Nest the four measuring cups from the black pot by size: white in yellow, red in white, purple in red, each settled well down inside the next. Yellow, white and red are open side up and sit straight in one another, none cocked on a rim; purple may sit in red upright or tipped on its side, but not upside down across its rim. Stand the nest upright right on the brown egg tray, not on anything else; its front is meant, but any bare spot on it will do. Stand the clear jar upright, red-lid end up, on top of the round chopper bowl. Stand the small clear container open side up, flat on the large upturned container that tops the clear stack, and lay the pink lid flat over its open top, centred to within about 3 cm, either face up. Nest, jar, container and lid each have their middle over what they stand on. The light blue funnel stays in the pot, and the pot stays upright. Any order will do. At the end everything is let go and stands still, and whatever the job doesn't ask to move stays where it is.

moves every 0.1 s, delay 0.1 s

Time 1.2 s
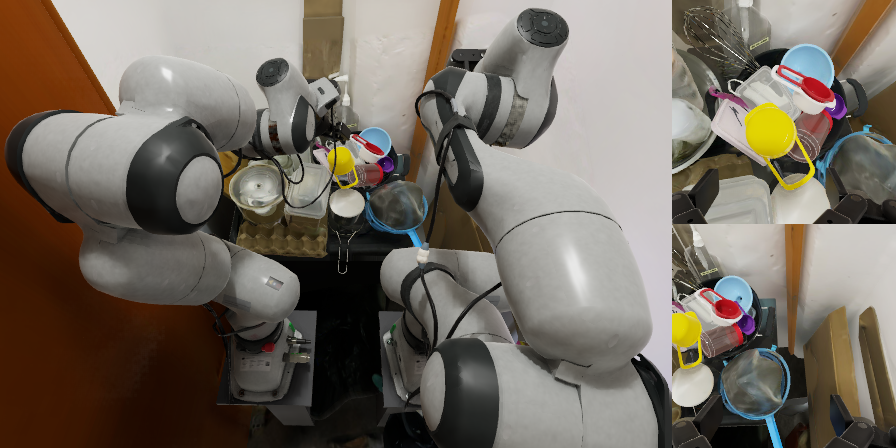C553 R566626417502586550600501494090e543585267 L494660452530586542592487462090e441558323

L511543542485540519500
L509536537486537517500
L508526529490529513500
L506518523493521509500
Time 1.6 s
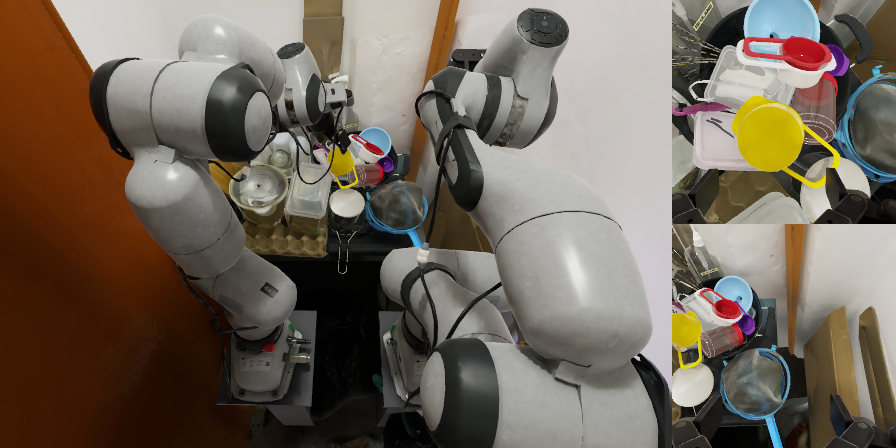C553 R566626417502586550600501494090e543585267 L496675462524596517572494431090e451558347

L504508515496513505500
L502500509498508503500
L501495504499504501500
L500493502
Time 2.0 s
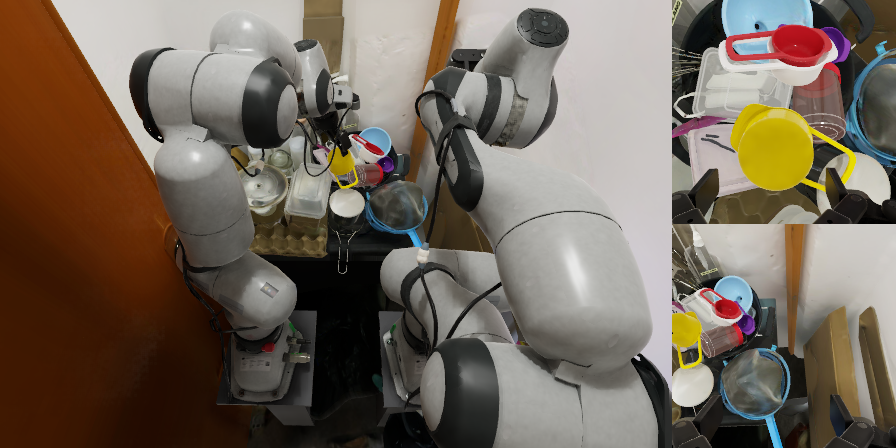C553 R566626417502586550600501494090e543585267 L497680466520598510563495423090e457561356

L500494501
L500494501
L500494501
L500494501
L500494501
L500495501
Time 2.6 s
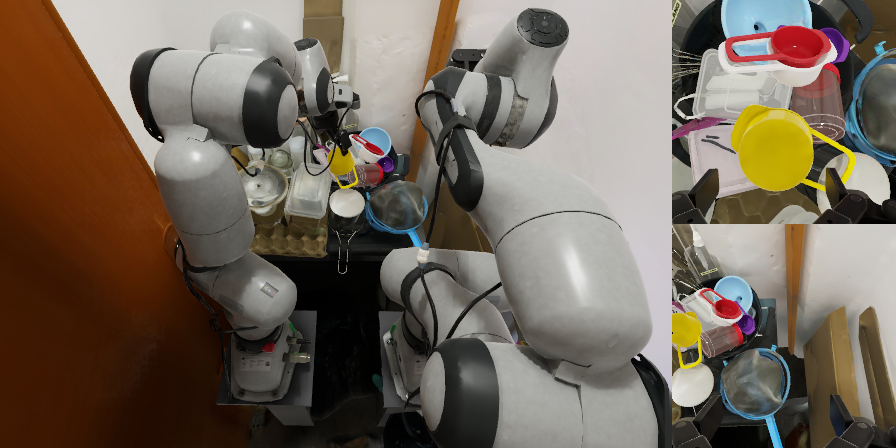C553 R566626417502586550600501494090e543585267 L497679466520598509563495422090e458561356

L499496501
L499498500
hold
hold
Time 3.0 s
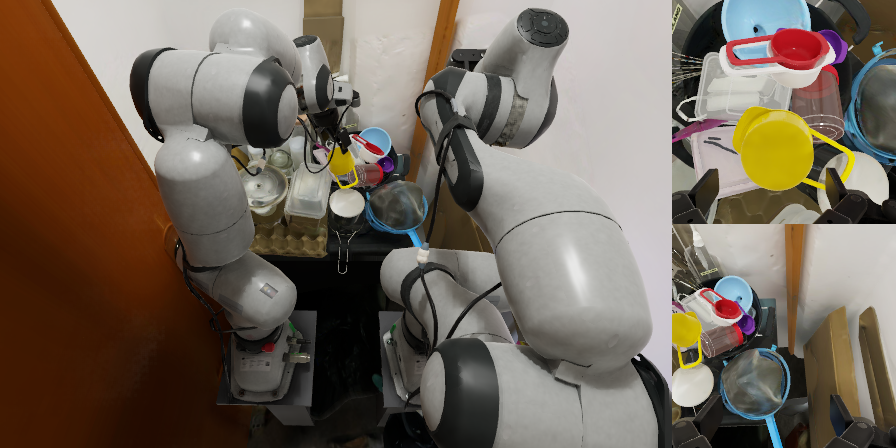C553 R566626417502586550600501494090e543585267 L497678467520598509562494422090e458561356

hold
L501505500
L502510500501501501500
L505520502
L507530503502501501500
L508536505
L509536505
L509532503
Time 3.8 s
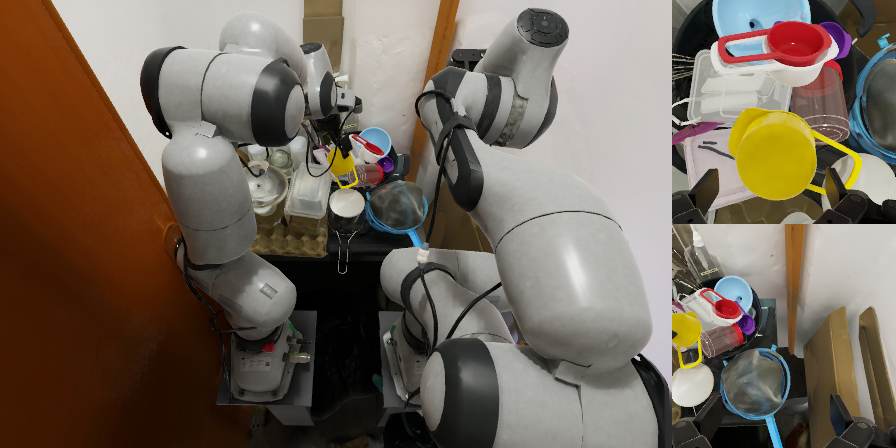C553 R566626417502586550600501494090e543585267 L498684467518598509560496420090e460562359

L508522502501499497500
L507517502501499497500
L507513503501499497500
L507513503502498497500
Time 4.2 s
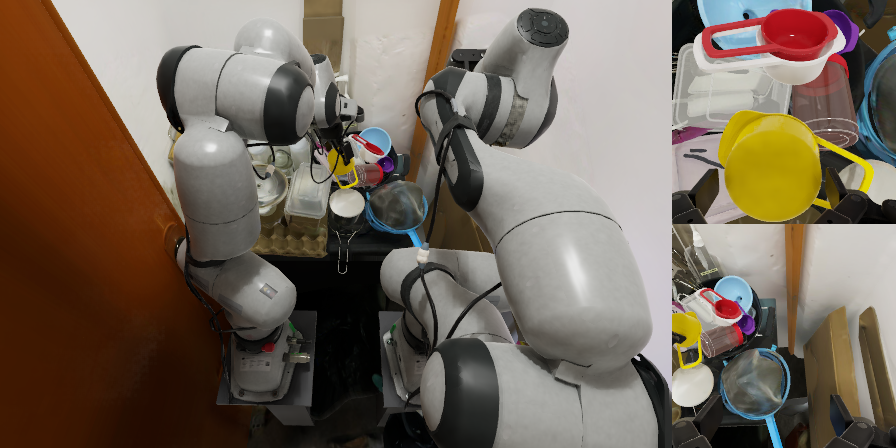C553 R566626417502586550600501494090e543585267 L499690467517598508559497420090e463564363

L507514504502498497500
L506515504501498497500
L506516503501498497500
L505514503501498497500
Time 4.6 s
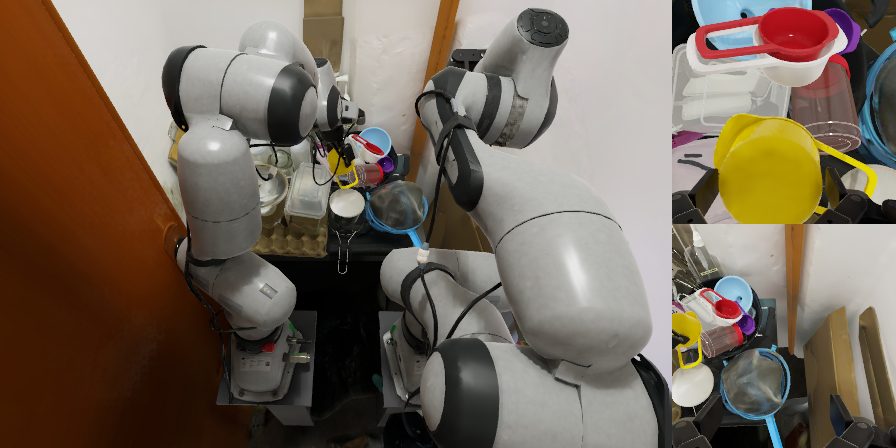C553 R566626417502586550600501494090e543585267 L500693468517598509559497419090e464565364

L505511504501498497500
L504508504501498497500
L503505504501498497500
L503504504502498497500
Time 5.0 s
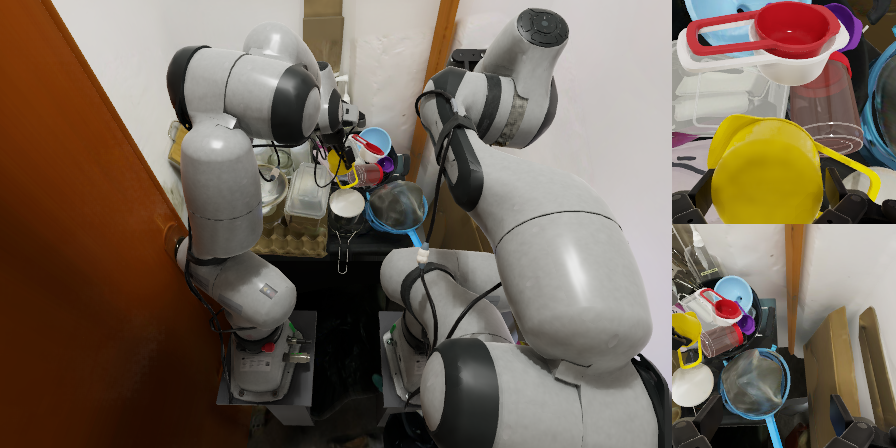C553 R566626417502586550600501494090e543585267 L501695467517598508559496419090e465565365

L503504504502498497500
L503504504501498497500
L503505503501498497500
L503505503501498497500
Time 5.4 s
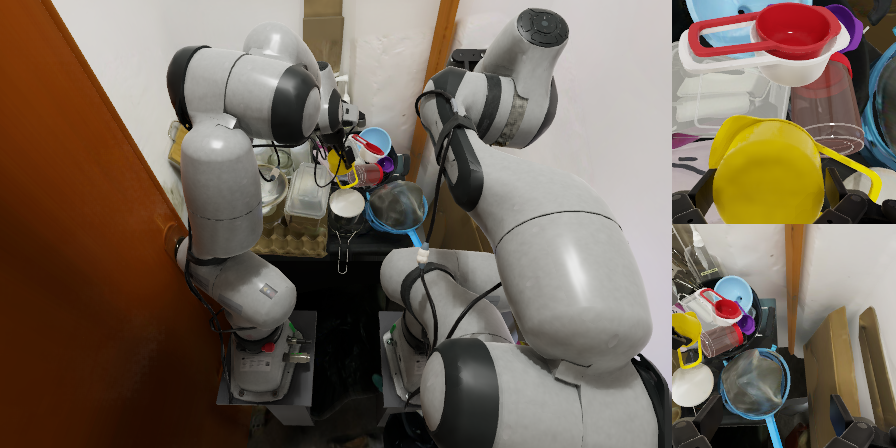C553 R566626417502586550600501494090e543585267 L501695468518598509559497419090e465566365

L503505503501498497500
L503505503501498497500
L503505503501498497500
L502505503
L501504501
hold
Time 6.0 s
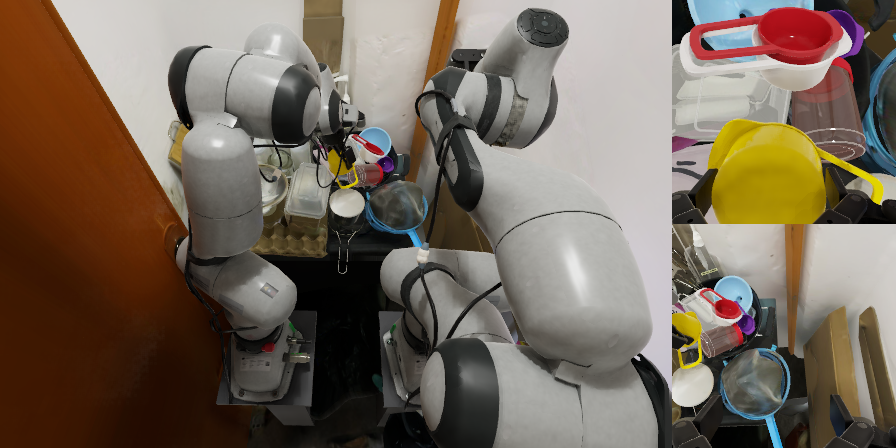C553 R566626417502586550600501494090e543585267 L501696468520598510560496420090e465566366

hold
hold
hold
L500499500500500500460
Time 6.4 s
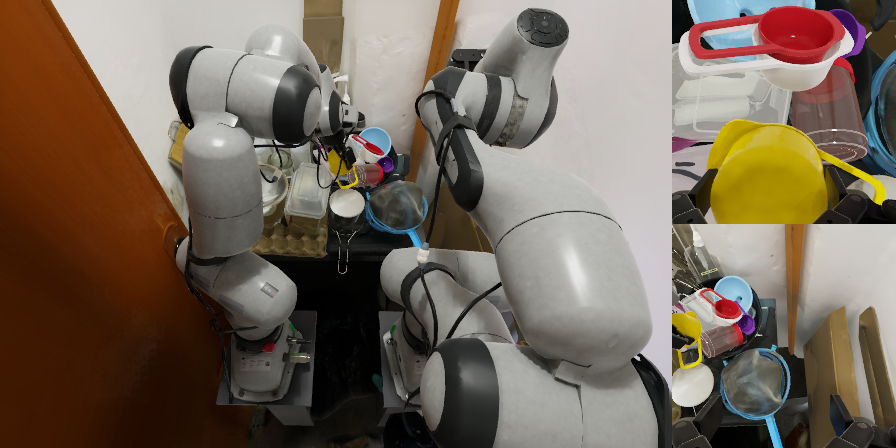C553 R566626417502586550600501494090e543585267 L501696469520598510560496420090e465566366

L500499499500500500460
L500499499500500500460
L500499499500500500460
L500499499500500500460
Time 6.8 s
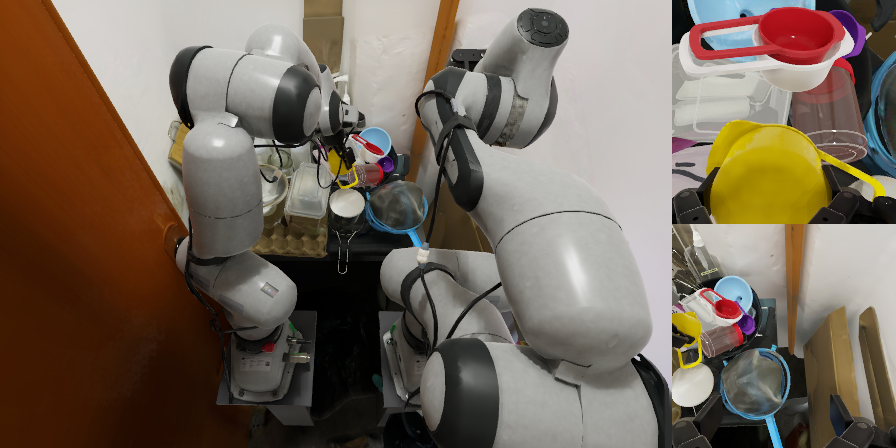C553 R566626417502586550600501494090e543585267 L501696469520598510560496420083e465566366

L500499499500500500460
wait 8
R497500502500500504493 L500495499
R494501504500500508493 L500491499
R484502509499500520493 L500479499
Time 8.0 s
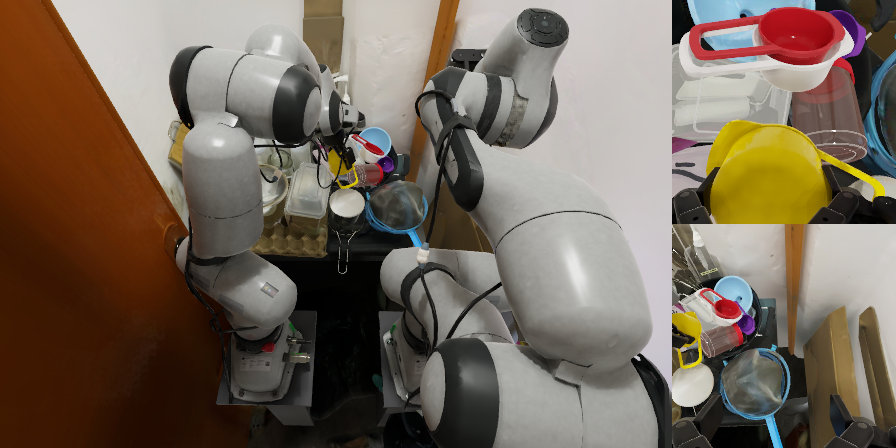C553 R566626417502586550600501494090e543585267 L501696469520598510560496420083e465566366

R473503515499500531500 L499467499
R464502521498499543500 L498454497499499500490
R459500527498499549500 L496444495499498500490
R457498530497498553500 L494437488499494497490
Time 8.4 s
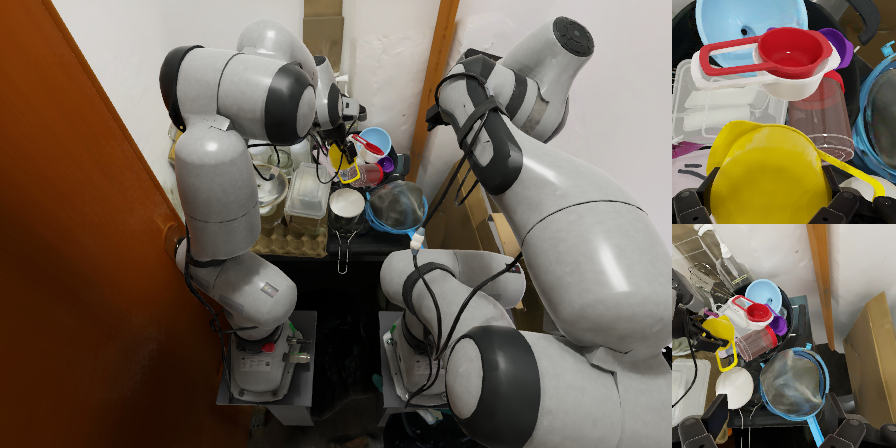C553 R559628420476583550595532493083e551582269 L503688469522597511560496420083e462564362

R457498531497498553500 L492435481499490493490
R456497530495498553500 L492435471498488484490
R456495529493497552500 L492437462496487477490
R455492526489495551500 L497439461493492466490
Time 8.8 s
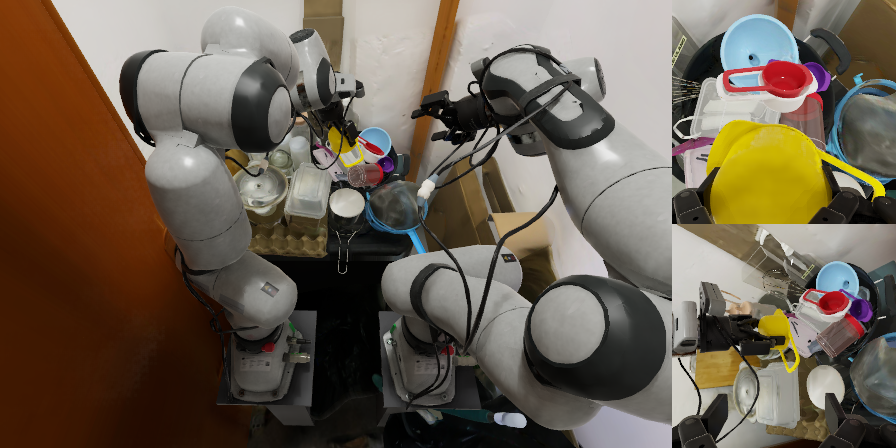C553 R547629426438563548568573492083e567578276 L504671467528595513564491424083e456560353

R455490523486492549500 L501440465492498460490
R454487519481488547500 L504443474492504456490
R455485517479485545500 L506446482492507455490
R460485517479485539500 L509449489492510455490
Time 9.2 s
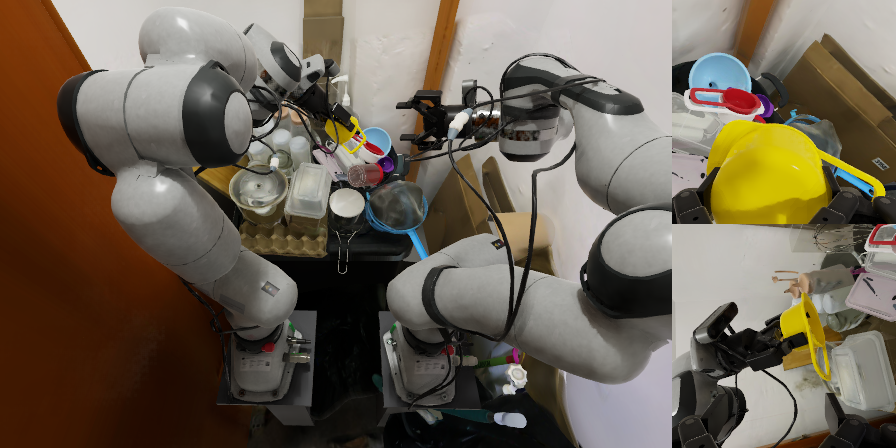C553 R532628431411526536522596483083e586576292 L504653457562578508559460430083e445557341

R464487516481485534500 L510450496492511456490
R474489514486489524500 L509456503493510461490
R482490512490493517500 L508464509494509466490
R492490509495497510500 L506478511495507475490
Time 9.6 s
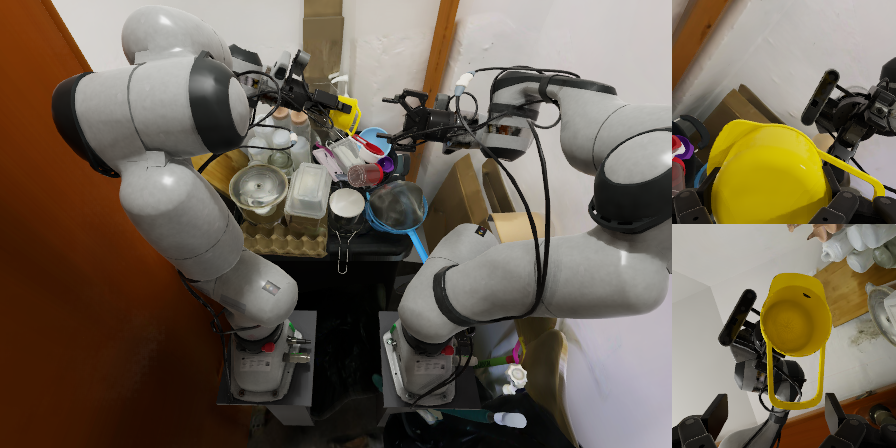C553 R520625434402494518487592463083e596573315 L507634450594534494521431431082e443558345

R498489506497499506500 L505487511496506483490
R502490504498500504500 L502495510497504491490
R502491504499500503500 L500498508498502496490
R501491504498500503500 L499498506
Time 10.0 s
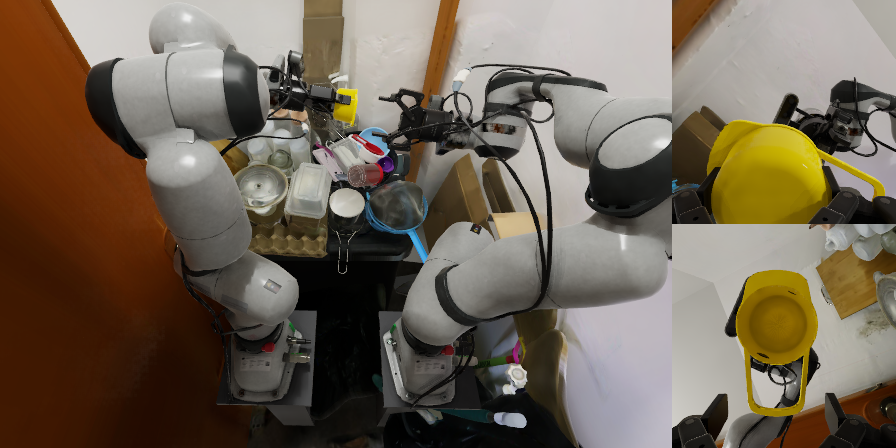C553 R518625435402490516484591461083e597573320 L509630452598516488504426432082e448560355

R501492504498500503500 L498498505
R500492504498500502500 L498498504
R500493504 L498498504
R500493504 L498498504
R500493503 L498498504
R500493503 L498498504
R500493503 L498500504
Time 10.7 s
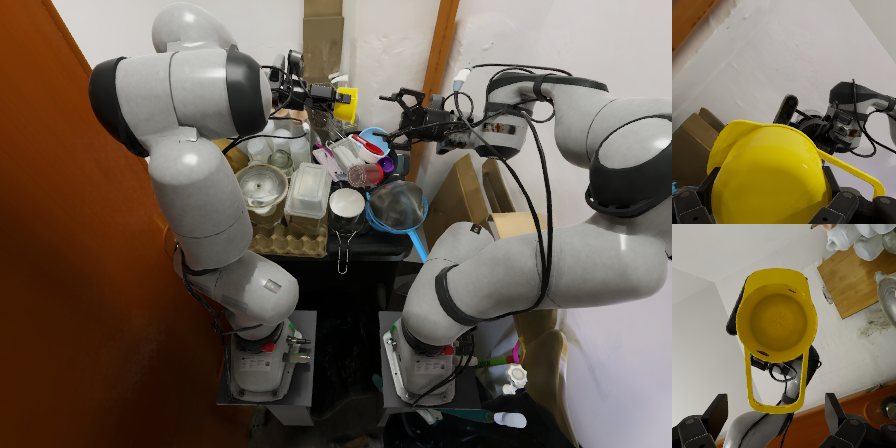C553 R518624435402490516484591461083e597573320 L509629452598515488503426432082e448560356

R500493503 L499501503
R500493503 L500503503
R500494503 L501502502
R499496503 L501502501
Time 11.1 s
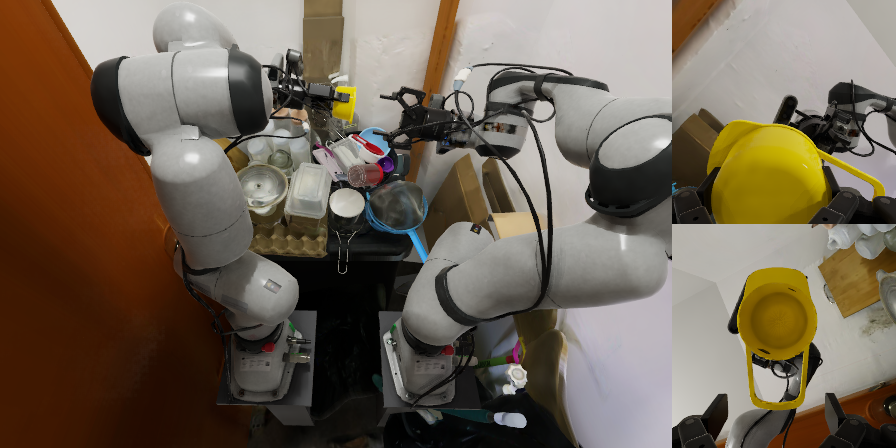C553 R519623435402489516483590460083e597573320 L509629453598515488503426432082e448560356

R498498502 L501501501
R498499501
R498500501
R498500501
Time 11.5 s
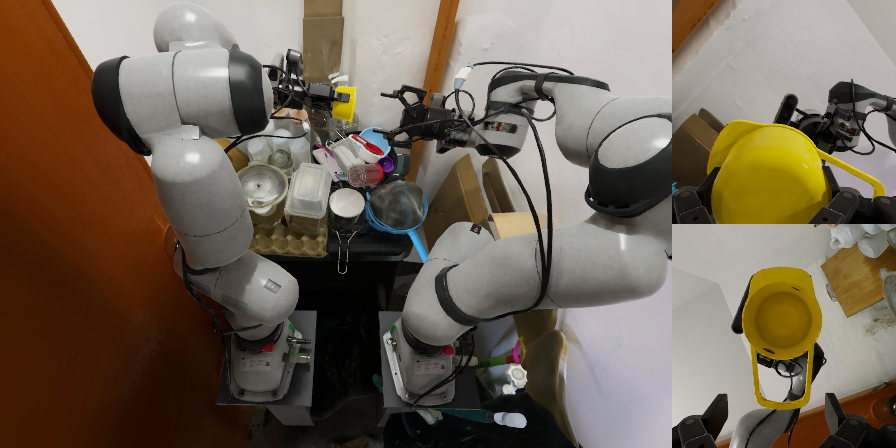C553 R519622436402488516482590459083e597573320 L509629453598515488503426432082e448560356

R498500501
R498500501
R498500500
R498500500
hold
R494501501
R490501502
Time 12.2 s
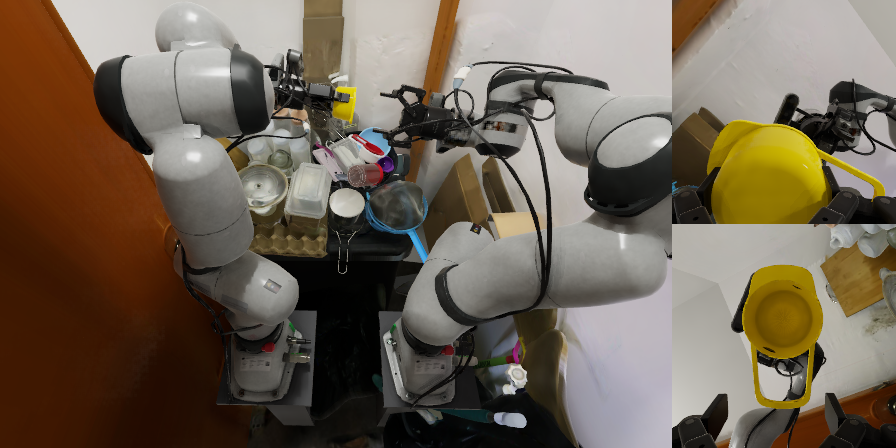C553 R519622436402488516482590459083e596573321 L509629453598515488503426433082e449561357

R482501503
R475503504501500498500
R473504504
R474505504
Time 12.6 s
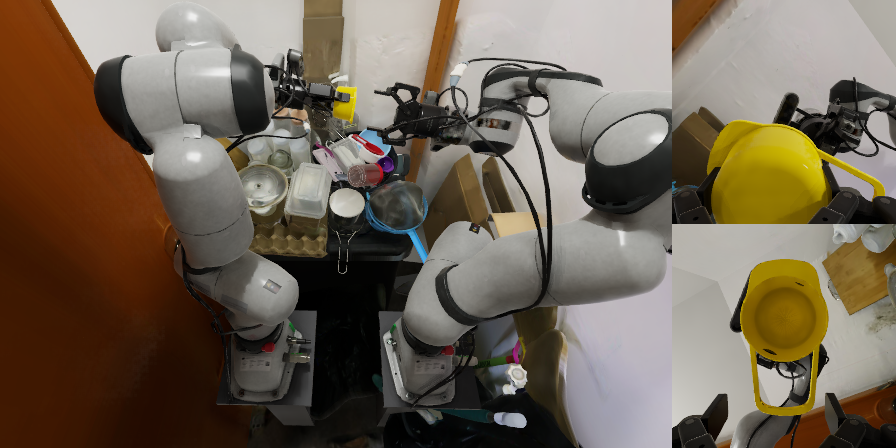C553 R515621436402487515482589459083e596572322 L509629453598515487503426433082e449561357

R478506503
R486506501
R489506500
R491505500503502499500
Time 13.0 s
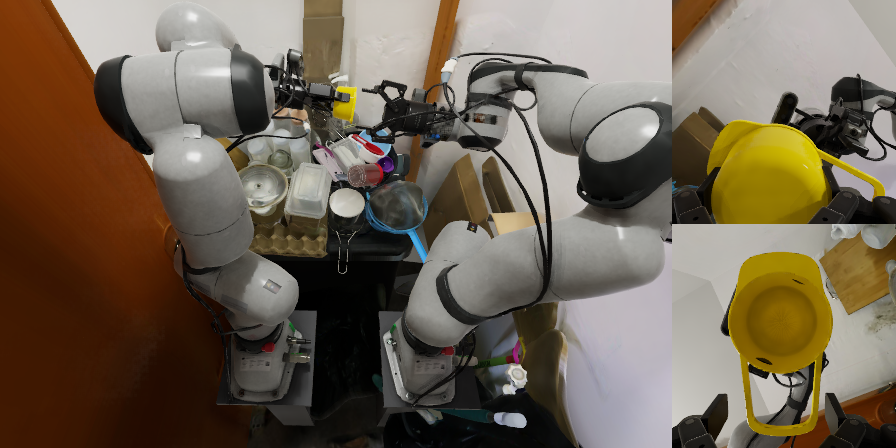C553 R508621438402489514484589457083e595571325 L509629453598515487503426433082e449561357

R491505500503502499500
R490505501503502499500
R489505501503502499500
R489505501503502499500
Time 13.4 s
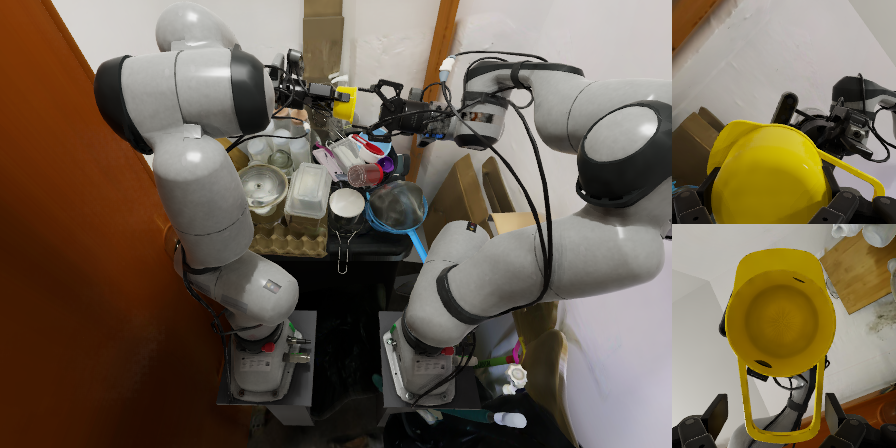C553 R506620438402489514484589457083e594571326 L509629453598515487503426433082e449561357

R492506500503502499500
R495506499503502499500
R498506499503502499500
R499506499503502499500
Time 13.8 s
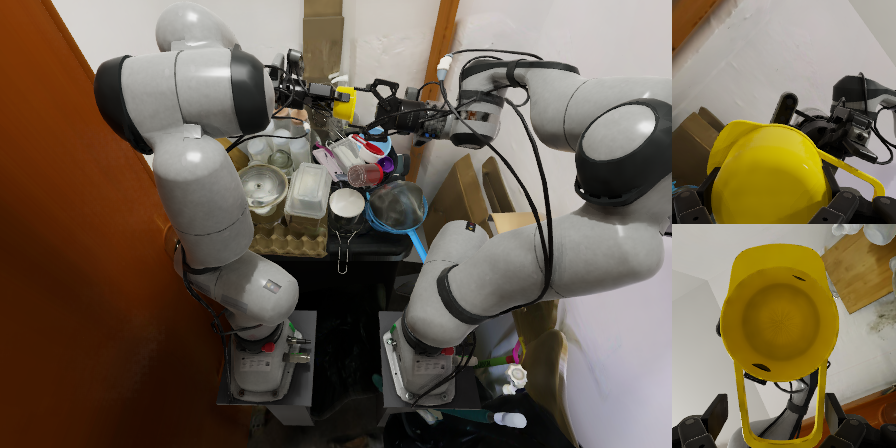C553 R503620438402489514484589457083e594571327 L509629453598515487503426433082e449561357

R499506499503502499500
R499506499503502499500
R499506499503502499500
R499505499503502500500
R499503499
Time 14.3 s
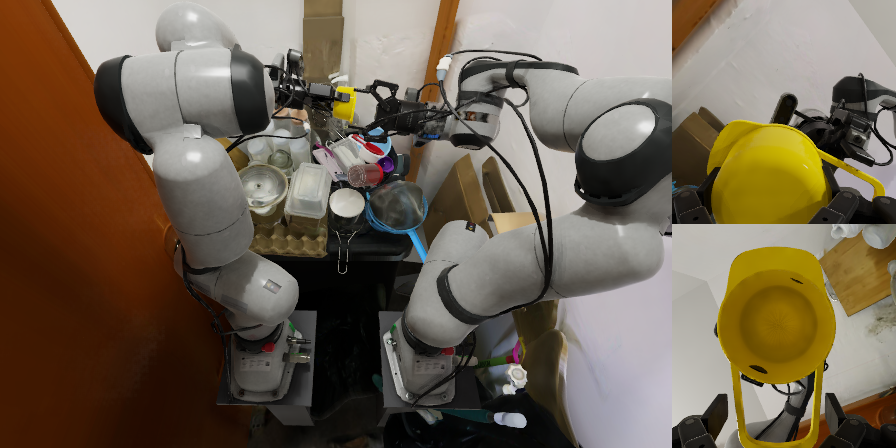C553 R503621439402490514485589458083e594571327 L509629453598515487503426433082e449561357

hold
hold
hold
R501498500
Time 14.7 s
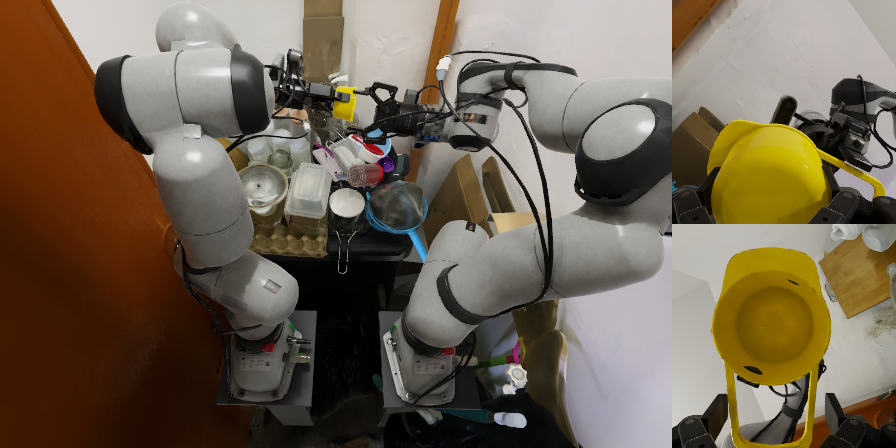C553 R503622438402490515484590459083e594571327 L509629453598515487503426433082e449561357

R501498500500500501460
R501498499500500501460
R501498499500500501460
R500500498500500500460
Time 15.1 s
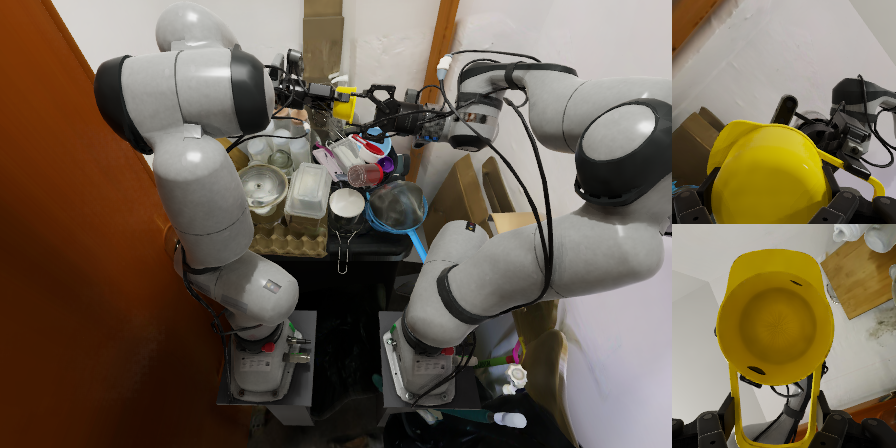C553 R503622439402489515484590459066e594571327 L509629453598515488503426433082e449561357

R500500498500500500460
R500500498500500500460
R500500498
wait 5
R500500498
R500500498
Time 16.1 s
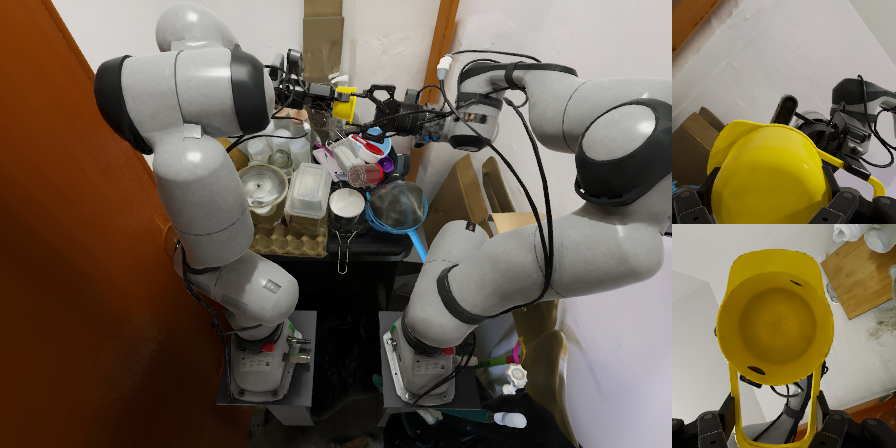C553 R503622439402489516484590459066e594571327 L509629453598515488503426433082e449561357

R500500498
R500500498
R500500498
hold
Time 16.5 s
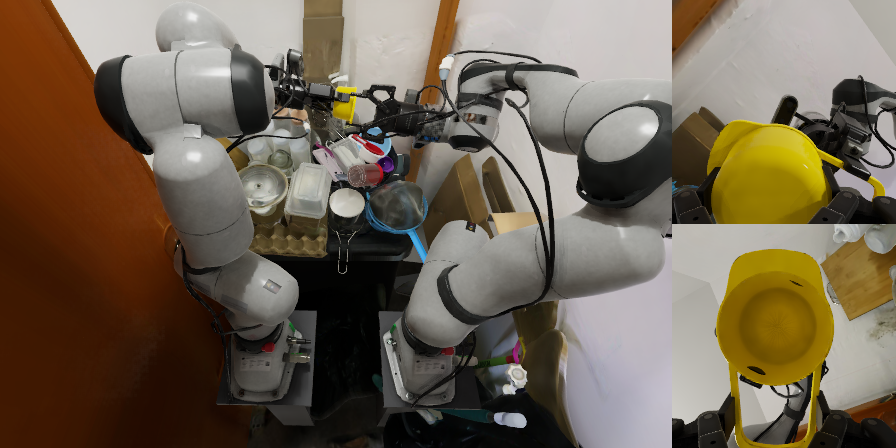C553 R503622439402489516484590460066e594571326 L509629453598515488503426433082e449561357

hold
hold
L500500500501500500514
L500500500501500500507
L500500500501500500507
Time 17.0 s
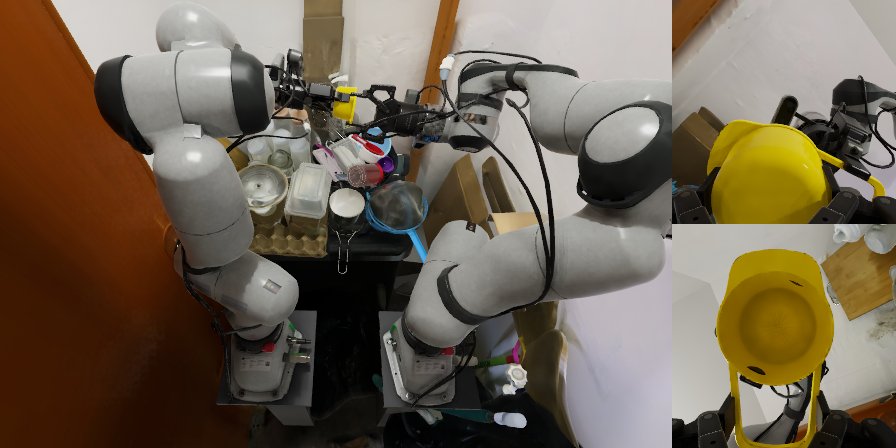C553 R503622439402489516484590460066e594571326 L509629453598515488503426433082e449561357

L500500500501500500506
R503498501
R505497503 L499503500
R505497504 L499503501
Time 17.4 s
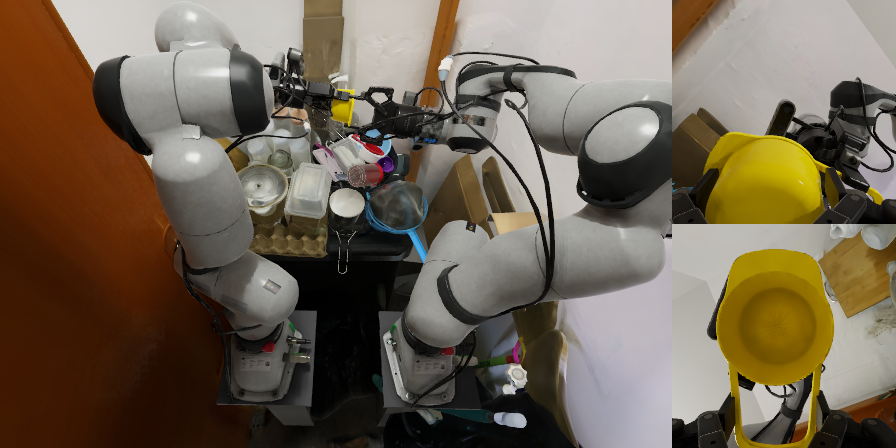C553 R502623437402489515484590459066e594571326 L509628453598515487502426433089e449560357

R505497503 L499503501
R505497503 L499503501
R505497503 L499503501
R505497503 L499503501
R505497503 L499503501
R504497503 L499503501
R507497502 L494502501
R510498501 L489501501
R512503493501495497490 L474499503
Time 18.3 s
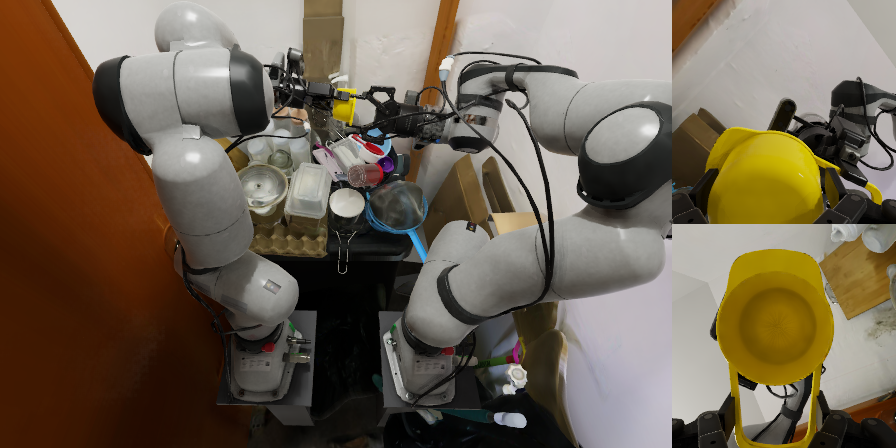C553 R503623438402490516484590459066e594571326 L509628453598515488503426433089e448560357

R513506485501490493490 L460496504501501501500
R494511473501480485490 L455486516510503510500
R474515464500472477490 L455479528518505520500
R455520459500466470490 L468471541528507531500
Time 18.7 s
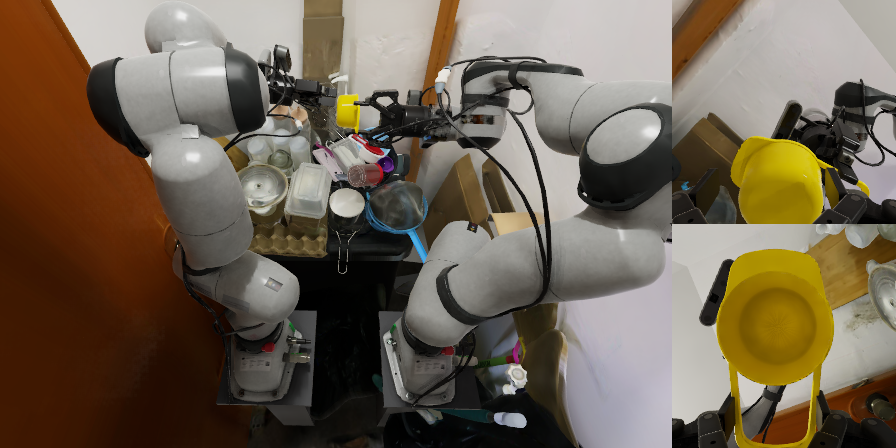C553 R505625432400499504498593462066e594571325 L500626456598517491506429429089e447560356

R443525458500463466490 L480467550534507537500
R439533459502463462490 L489464553537507541500
R440539460504464460490 L494463554538507541500
R445545460508467459490 L494464554538507541500
